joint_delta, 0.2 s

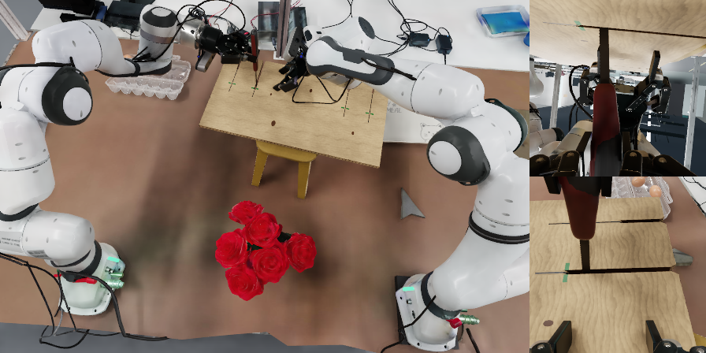R joints 20 34 18 -89 33 146 -71, 620 -6 257, 11 63 -77, 98 -18 0, 71. L joints -2 37 -20 -86 -74 106 -68, 621 78 357, -19 -97 -16, 98 -17 -11, 30. Camera -206 -18 1196, 44 3 -90, 9 -100 2

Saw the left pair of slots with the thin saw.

R496516507503508509483499 L494502498505495513500470
